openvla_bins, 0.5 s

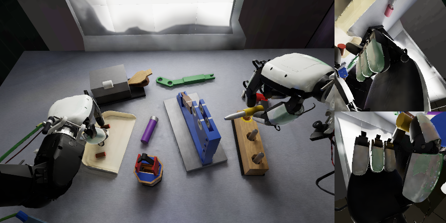R 187 -3 437, -77 44 46, 23 86 -45, 14, tips 47 91 67, 47 52 70, 23 73 8, 36 71 -7, 49 71 -22. L -176 44 554, 58 12 81, -36 -85 38, 10, tips 29 -91 73, 28 -53 75, 18 -73 13, 35 -70 1, 50 -70 -13. Camera 500, -4 -57 -82

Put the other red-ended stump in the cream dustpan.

128 128 128 128 128 128 0 128 128 128 128 128 128 128 128 128 128 128 128 128 128 128 128 130 131 128 128 128 0 128 128 128 128 128 128 128 128 128 128 128 128 128 128 128
